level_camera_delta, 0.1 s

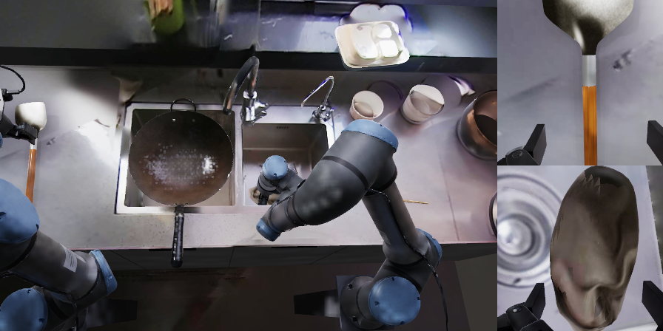R 165 1372 408, -1 100 0, -21 0 -98, 87. L -619 1084 468, 0 100 1, 99 0 13, 88. Camera 1396, 7 93 36, 100 -8 0

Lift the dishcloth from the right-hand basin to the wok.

R500502501500505500499 L500500500
